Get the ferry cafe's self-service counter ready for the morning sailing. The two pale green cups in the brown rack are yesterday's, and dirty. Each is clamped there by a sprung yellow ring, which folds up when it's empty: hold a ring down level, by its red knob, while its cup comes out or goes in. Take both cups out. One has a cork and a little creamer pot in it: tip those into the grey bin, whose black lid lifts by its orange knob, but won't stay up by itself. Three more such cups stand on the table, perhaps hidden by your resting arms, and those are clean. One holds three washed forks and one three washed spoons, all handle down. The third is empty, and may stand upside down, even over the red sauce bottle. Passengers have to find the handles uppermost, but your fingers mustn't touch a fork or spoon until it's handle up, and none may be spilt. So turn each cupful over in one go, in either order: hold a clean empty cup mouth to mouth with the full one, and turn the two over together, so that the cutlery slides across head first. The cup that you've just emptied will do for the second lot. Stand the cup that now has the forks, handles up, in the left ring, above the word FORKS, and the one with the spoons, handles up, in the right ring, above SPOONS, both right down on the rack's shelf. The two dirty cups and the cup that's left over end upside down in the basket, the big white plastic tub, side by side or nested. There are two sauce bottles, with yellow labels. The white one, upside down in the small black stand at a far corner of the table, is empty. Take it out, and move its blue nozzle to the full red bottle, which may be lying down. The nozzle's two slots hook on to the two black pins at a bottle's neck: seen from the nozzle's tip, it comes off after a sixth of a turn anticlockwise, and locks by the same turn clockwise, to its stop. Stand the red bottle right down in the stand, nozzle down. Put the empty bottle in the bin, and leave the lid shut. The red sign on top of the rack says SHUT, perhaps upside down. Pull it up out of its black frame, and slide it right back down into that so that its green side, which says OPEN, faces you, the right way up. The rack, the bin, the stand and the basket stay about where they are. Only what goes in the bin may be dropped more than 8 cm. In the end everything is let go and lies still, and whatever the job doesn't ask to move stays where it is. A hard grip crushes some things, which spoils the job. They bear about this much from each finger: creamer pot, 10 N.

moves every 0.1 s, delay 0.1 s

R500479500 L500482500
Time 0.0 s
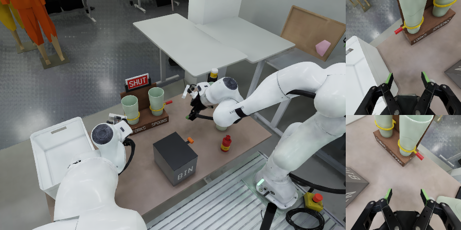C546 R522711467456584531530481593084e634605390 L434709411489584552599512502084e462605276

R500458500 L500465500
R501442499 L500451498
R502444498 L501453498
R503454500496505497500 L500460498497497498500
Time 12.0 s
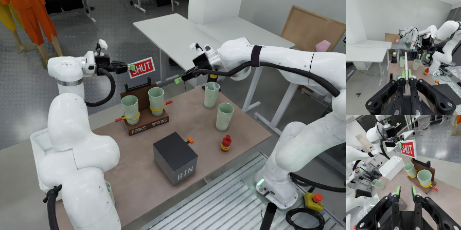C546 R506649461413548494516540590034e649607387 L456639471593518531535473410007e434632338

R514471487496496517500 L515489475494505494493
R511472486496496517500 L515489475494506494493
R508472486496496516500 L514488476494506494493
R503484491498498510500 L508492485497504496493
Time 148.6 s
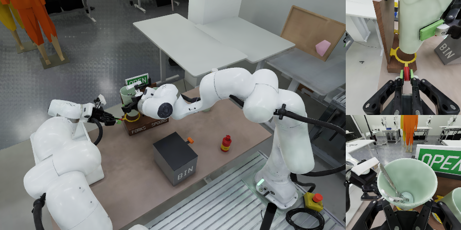C546 R441695470441549564574500567078e581624405 L427720458580555524544474414018e418643338

R495508502500496500490
R495506502500497500490
R497503501
R498500501
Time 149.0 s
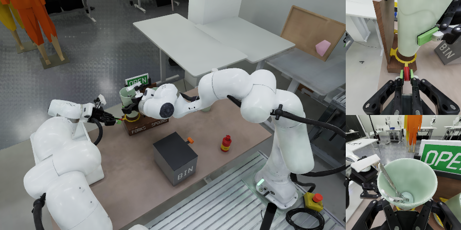C546 R439698470438549562571500571078e579625406 L427720458580555524544474414018e418643338

hold
hold
hold
hold
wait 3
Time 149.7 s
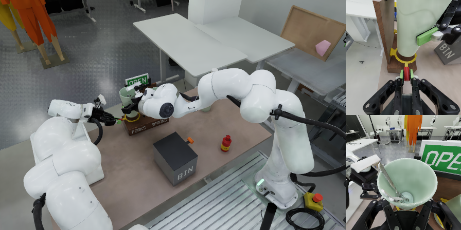C546 R439698470438549562571500571078e579626406 L427720458580555524544474414018e418643338

hold
R500512499
R500522498500499500490
R500522498
R500513500
R500508501
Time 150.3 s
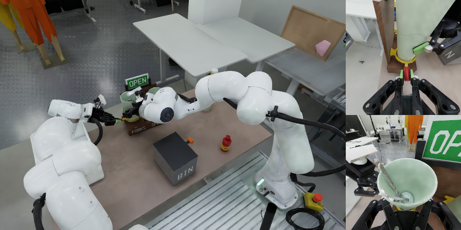C546 R439706470438549561570500571078e577628406 L427720458580555524544474414018e418643338

R501512500
R500510500
R500505500
R500504500
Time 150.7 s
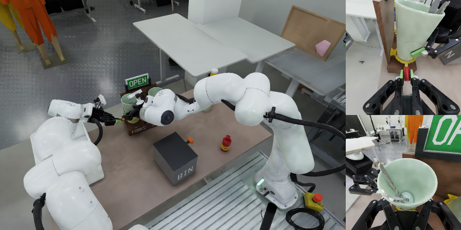C546 R439710470438549561570500571078e575629406 L427720458580555524544474414018e418643338

R500506500
R500507500
R499506500
R500503500
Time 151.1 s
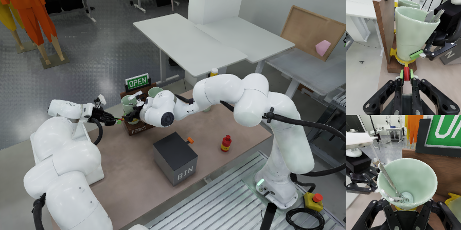C546 R439713470438549561570500571078e574630406 L427720458580555524544474414018e418643338

hold
hold
hold
hold
R500500500501500500514 L500499500500500500540
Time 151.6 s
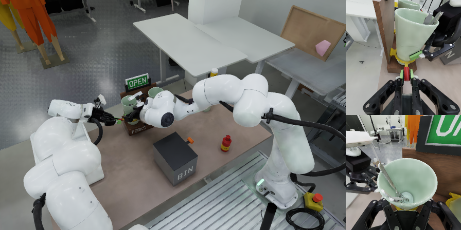C546 R439713470438549561570500571078e574631406 L427720458580555524544474414018e418643338

R500500500501500500506 L500499500500500500540
R500500500500500500506 L500499500500500500540
L498497504501499501540
L499497503500499501540
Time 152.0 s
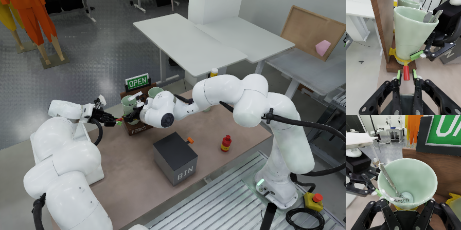C546 R439713470438549561570500571084e574631406 L427721458580555524544474414039e418643338

L500499502500499500540
L501500501500500500533
L500500501500500500525
L500500501500500500516
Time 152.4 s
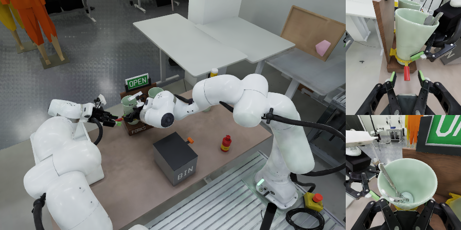C546 R439713470438549561570500571084e574631406 L427720458580555524544474414075e418643338

L500500501500500500508
hold
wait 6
R509500492 L489493496
R517500483 L478485493
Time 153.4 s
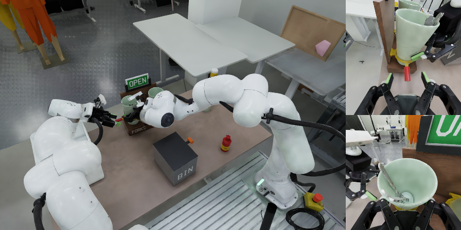C546 R439713469438549561570500572084e575630405 L426720459580555524544474414084e418643338

R523498479 L471478490499499501500
R522497481 L474477490499498501500
R515500489 L487485494
R512500491501500499500 L496480496498496502500
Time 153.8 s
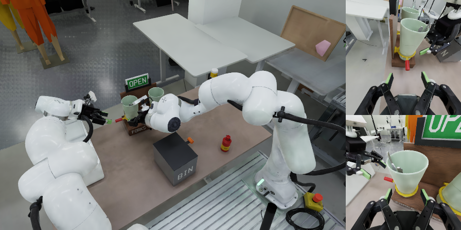C546 R448713461438549561570500572084e580624402 L415711455579556526546474415084e417640334

R512499490501500497500 L499472498496492504500
R516498487501501496500 L500461497496491505500
R511497492 L501476496498495503500
R511493495500500495500 L506484499498495502500
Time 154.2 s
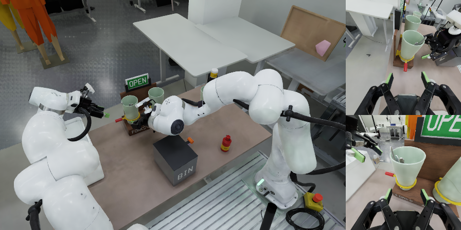C546 R452712457440551561570497572084e584621401 L415699455573561530555473421084e421632330

R513489497500499492500 L510480502497492503500
R518484494499500490500 L515464501497490505500
R513490496500500494500 L510475498498493504500
R514484501499499491500 L514478500497491504500
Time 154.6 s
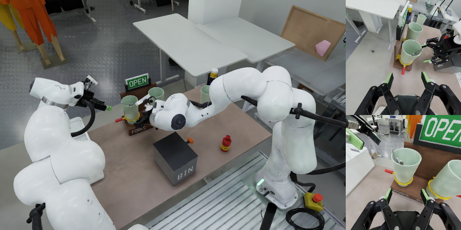C546 R457707455445558560568489572084e592616401 L420687455565567536566473429084e430623325

R517473507499497487500 L521470504495486506500
R515474505498498490500 L520471502497490506500
R517475507497496491500 L521477499497491506500
R517478511496494489500 L518485502496487505500
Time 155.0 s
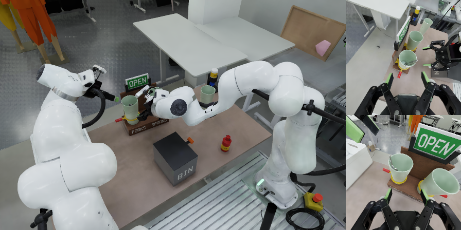C546 R463698457451566557562480576084e600612402 L427677456555573541578474442084e439616319

R513475512496496492500 L519484502498491505500
R515480509496495494500 L522485499499493505500
R515488509495493493500 L512496500498491504500
R514483514496494495500 L516494502498492504500
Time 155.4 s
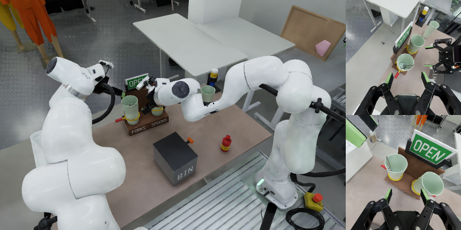C546 R468689462455574550555479581084e605610402 L434671458545577545585478453084e445613315

R516484511496494496500 L526491500498491505500
R516492508495493495500 L523497500498489506500
R520488518494492496500 L532503502499488507500
R522488518495491496500 L535505501499487507500
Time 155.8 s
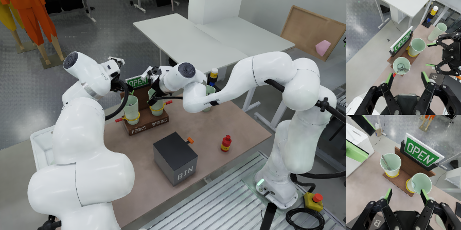C546 R474682469455579541545481587084e611608403 L445667459532581549593483466084e451610311

R521496515495490497500 L526513501499486507500
R521498517494490498500 L526516502500487507500
R522501518494490499500 L525520501501487507500
R521503517494489499500 L523521500501486507500
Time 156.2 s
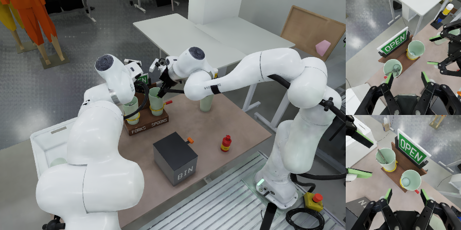C546 R483680477453584528531486594084e616607404 L458672461515584553598492485084e457609308

R520507516494488499500 L521523501502486507500
R520509517494488499500 L521523502503487507500
R517510518494488500500 L520526504504487507500
R515513518494488501500 L519526504505487507500
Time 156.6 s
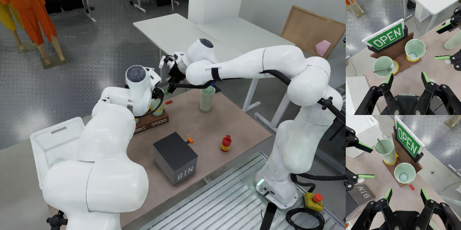C546 R492682484450586513514493599084e617607406 L468682461497583556600501504084e459609310

R513517517494487502500 L518526505506487506500
R513517517494487502500 L517527504507487506500
R512518517494487502500 L515527506508488506500
R510520517494487502500 L515526507509488506500
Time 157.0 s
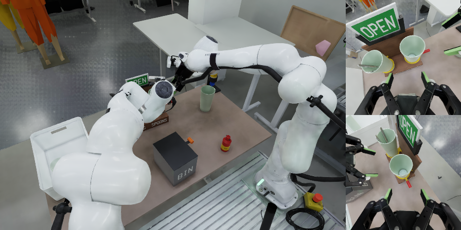C546 R499689491447585496495501600084e613609410 L477693463479577561597508523084e460612316

R507523515494486503500 L514526509510488505500
R505523514494486503500 L514527510512488504500
R502513508496492502500 L508515507508494503500
R499511505497493502500 L504512508507495502500
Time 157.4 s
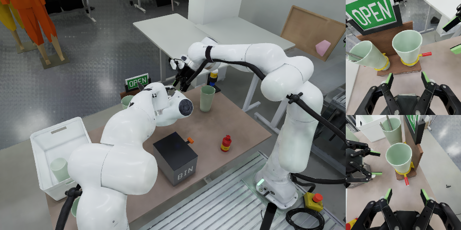C546 R502699498446582479476509597084e604613417 L484704466464566566591510540084e464616324

R498513501497492502500 L500510510508494501500
R500518505495492502500 L505518510508494502500
R499512505497495501500 L507514506505496501500
R496505499498495501500 L498502508505497501500
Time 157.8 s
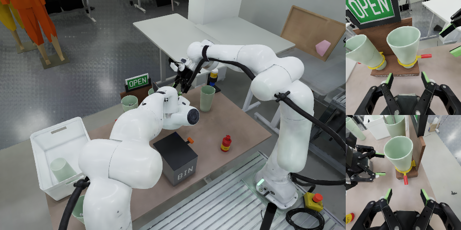C546 R502705499447579470466512593084e599617422 L486710469458558569587507548084e467620330

R496505497499495501500 L494501509505498501500
R498510499498496501500 L496506508505498501500
R498509500498497501500 L499506506504498500500
R497505498498497500500 L498501506504498500500
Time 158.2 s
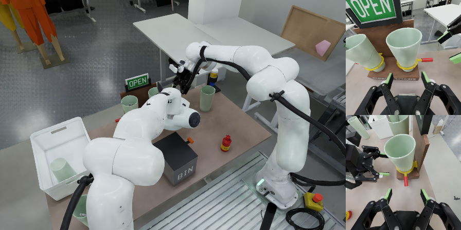C546 R501708498447577465459513590084e596620425 L484712473454552572585503552084e468622333

R497505498499496500500 L497502506504498501500
R497506499499496501500 L498504506504498501500
R499506499 L499504504503498500500
R500503500 L499501502
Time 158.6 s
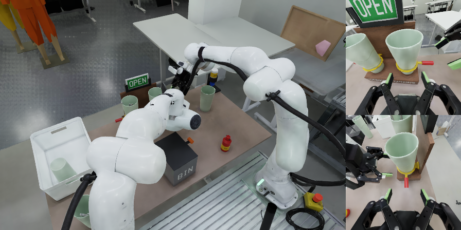C546 R500710498448576461455514588084e595622427 L484713475452548573584500555084e469624335

Re503500504
hold
hold
hold
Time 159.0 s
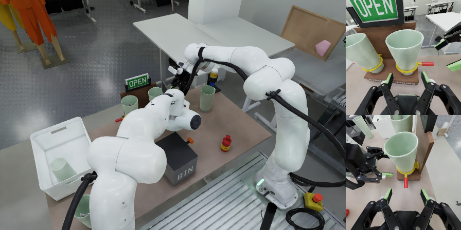C546 R499710498447576461455514588084e595622428 L483713476452548573584500555084e469624336

hold
hold
hold
hold
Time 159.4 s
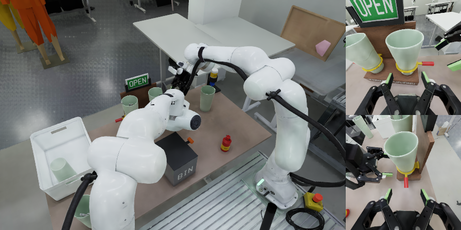C546 R500710498448576461455514588084e595622427 L483713475452548573584500555084e469624336

hold
hold
R496507497499499500460 L494499510
R492514495499499500460 L489498519
R492513497500500500460 L491499517
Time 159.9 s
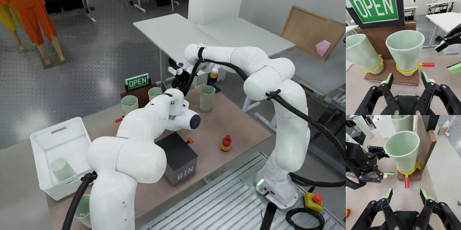C546 R499711497448576460454515588077e595622428 L482712477452548573584500555084e469625336

R493509499501500500468 L493502513
R494505497500500501477 L494500511
R494508497500500500485 L492499514
R494509499500500500494 L493502512
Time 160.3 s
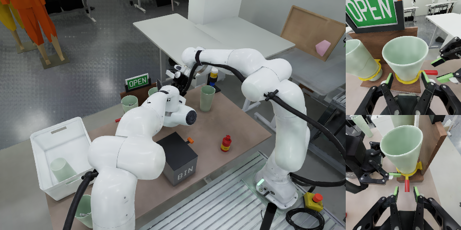C546 R496716495449576460454515587040e593624428 L478712484452548573584500555084e468628339

R495505500 L497501506
R496503500 L498500505
R496503500 L497501505
R496505499 L496501507
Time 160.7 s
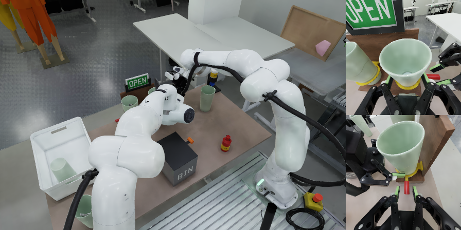C546 R495717494449576459454516587040e592624428 L476712486452548573584500555084e467629341

R496506499 L496502508
R496505499 L496500507
R496504500 L497501505
R497502501 L499501503
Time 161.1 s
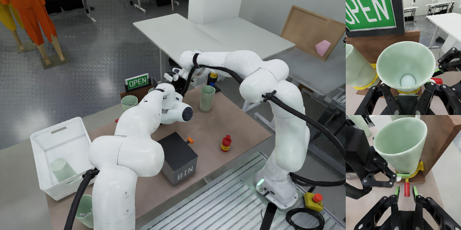C546 R494719493449576460454516587040e591625428 L475712488452548573584500555084e467630342

R498501502
R499501502
R499501501
hold
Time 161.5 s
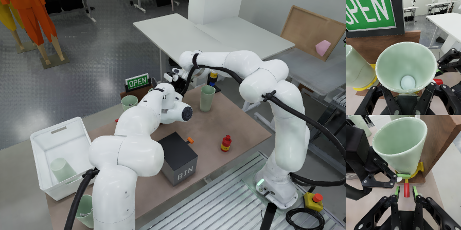C546 R494719493449576460454515587040e591625428 L475712489452548573584500555084e467631343

hold
hold
hold
hold
R500500500500500500460 L500500500500500500460
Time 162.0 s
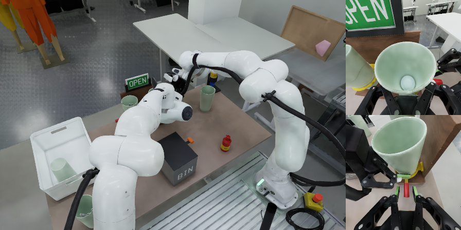C546 R494719493449576460454515587040e591625428 L475712489452548573584500555084e467631343

R500500500500500500460 L500500500500500500460
R500500500500500500462 L500500500500500500460
R500500500500500500471 L500500500500500500460
R500500500500500500480 L500500500500500500460
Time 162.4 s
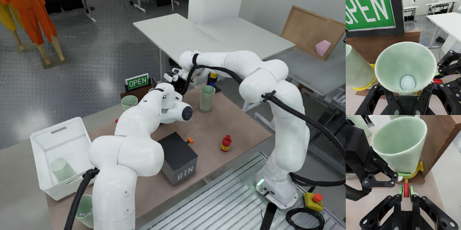C546 R494719493449576460454515587019e591625428 L475712489452548573584500555078e467631343

R500500500500500500483 L500500500500500500460
R500500500500500500483
R500500500500500500483
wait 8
R500502500504500502490
R500504500507500504490
R500505500509501505490
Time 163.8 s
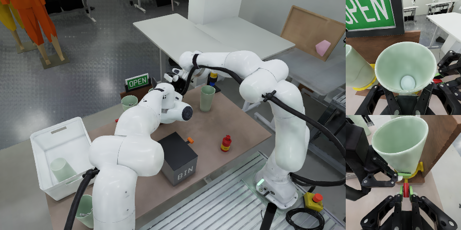C546 R494720494448576462453512588017e591624428 L475712489452548573584500555078e467631343

R500504500508501505490
R500502500505501502490 L500489500
L500479500
L500480499
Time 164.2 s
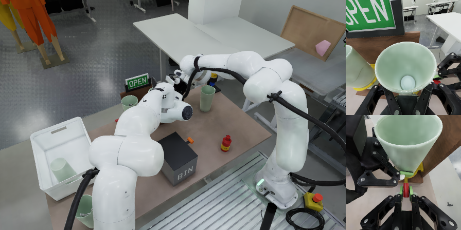C546 R494721494444577469453501588017e593622425 L475709489452548573584500555078e466630342

L500484498
L500490498
L499485499
L499486499
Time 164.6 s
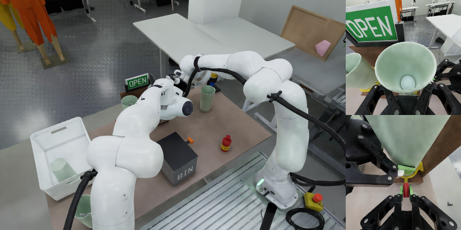C546 R494721494444577470454501589017e593622425 L475704489452548573584500555078e466628340

L500491499
L500492499
L499491499
L499491498
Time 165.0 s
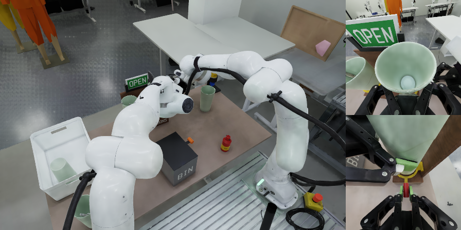C546 R494721494444577470454501589017e593622425 L475699489452548573584500555078e466627339

L500492498
L500494499
L500497499
hold
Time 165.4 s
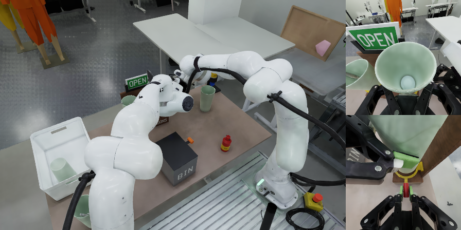C546 R494721494444577470454501589017e593622425 L475697489452548573584500555078e466626337

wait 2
L503496486497499493490
L507493472493499485490
L506489465491500482490
L505491467492500483490
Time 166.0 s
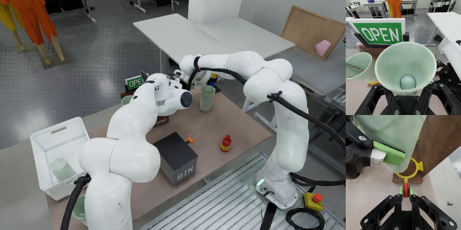C546 R494721494444577470454501589017e593622425 L477695482459559569582492556078e464622333

L507497470492499483490
L508496471493499482490
L506492472493499482490
L506493472493499482490
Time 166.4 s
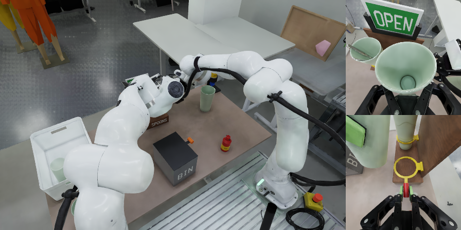C546 R494721494444577470454501589017e593622424 L480693470475575562577477559078e461615322

L508494473493498482490
L508493474494498482490
L506493475495498482490
L505493476495498482490
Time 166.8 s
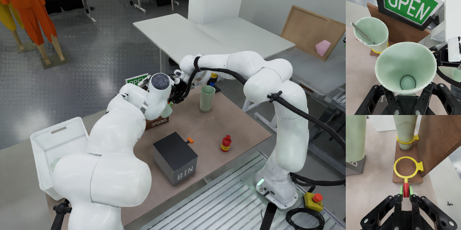C546 R494721494444577470454501589017e593622424 L483689458497585553565461566078e461610312

L506492477495498482490
L506491477495498482490
L506491478495498481490
L505491478496498481490
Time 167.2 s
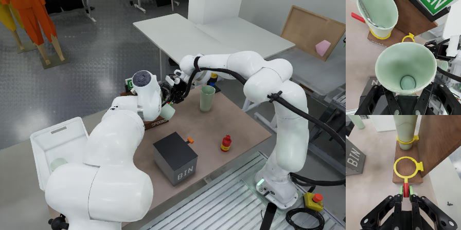C546 R494721494444577470454501589017e593622424 L485686450516587547552452571078e462608304

L504490480496498482490
L504490480496497482490
L505490481496497482490
L504491481497497481490
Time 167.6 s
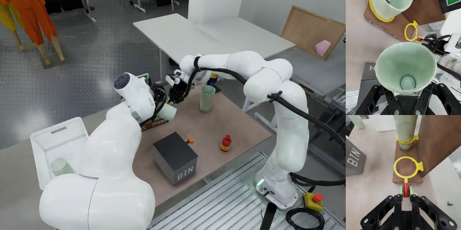C546 R494721494444577470454501589017e593622424 L488682442537582543534445576078e463606298

L503490481497498481490
L503490482497498482490
L504490483497497482490
L504490483497497481490
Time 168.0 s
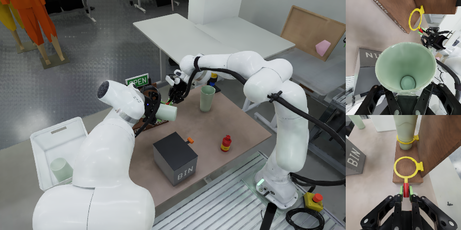C546 R494721494444577470454501589017e593622424 L489678434557571541515442580078e464606292

L503491483498497481490
L502490484498497481490
L503491484498497482490
L503490484498498482490
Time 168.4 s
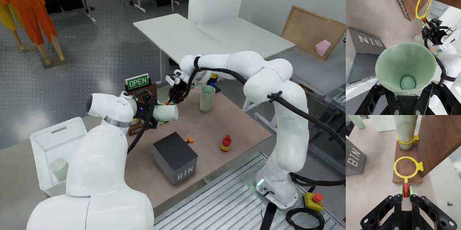C546 R494721494444577470454501589017e593622424 L491674428573554541495444583078e463605288

L503491484498498481490
L503491484498498481490
L502492485498498481490
L502491485498497481490
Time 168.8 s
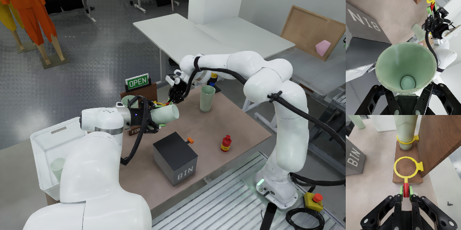C546 R494721494444577470454501589017e593622424 L492671421585534542478451584078e462605285

L502493485498498481490
L503493484499498482490
L502493485499498481490
L502494485498498481490
